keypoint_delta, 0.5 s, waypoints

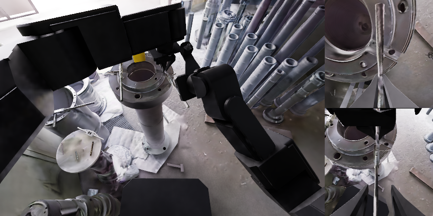R 66 365 298, -26 77 58, 91 -1 42, 36. L 7 398 405, 0 100 -1, 90 1 43, 8. Base. Camera 784, 0 86 50, 100 0 0

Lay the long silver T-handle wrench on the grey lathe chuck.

R491527506496502493504503497 L500500500493500497507500503 B500500500
